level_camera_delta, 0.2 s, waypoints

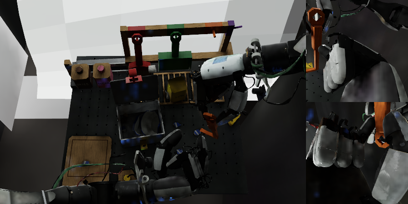R 119 619 253, -41 16 -90, 88 -16 -44, 16, tips 52 99 72, 53 58 77, 28 80 14, 41 79 -2, 54 79 -14. L 69 651 215, 44 34 83, 89 -27 -36, 36, tips 39 -104 75, 39 -43 77, 23 -73 15, 37 -72 0, 53 -72 -12. Camera 851, -2 90 43, 100 2 0

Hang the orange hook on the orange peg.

R499499501500499500484t500500500i500500500 L514500499506502501498t500500500i500500500
